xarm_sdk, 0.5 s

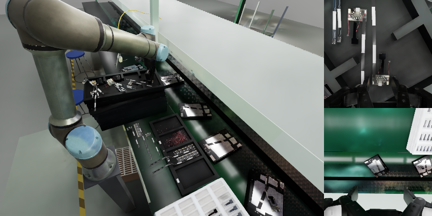R 373 -470 546, 48 -1 -88, 1 100 0, 88. L 419 790 253, 0 0 -100, 63 78 0, 46. Camera 148 10 830, 28 64 -72, 91 -41 0
right.set_servo_cartesian([373.3, -470.4, 545.9, -179.7, 28.4, 179.5])
right.set_gripper_position(850)
left.set_servo_cartesian([419.2, 790.5, 253.4, -179.8, 0.1, 141.3])
left.set_gripper_position(445)

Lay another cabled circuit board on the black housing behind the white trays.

left.set_servo_cartesian([419.1, 791.2, 247.8, -179.8, 0.1, 141.3])
left.set_gripper_position(443)
